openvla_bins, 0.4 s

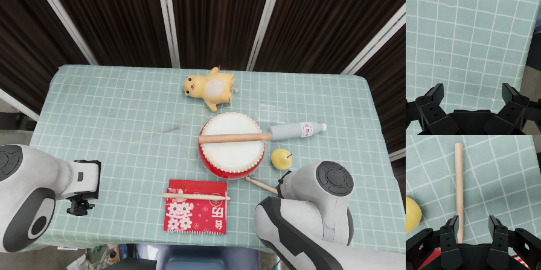R 244 199 716, -1 36 93, -40 85 -33, 45. L -333 166 659, -1 37 93, 8 93 -37, 85. Camera 827, 1 -37 -93

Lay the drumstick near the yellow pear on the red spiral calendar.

135 127 137 128 128 129 136 128 128 128 128 128 128 255
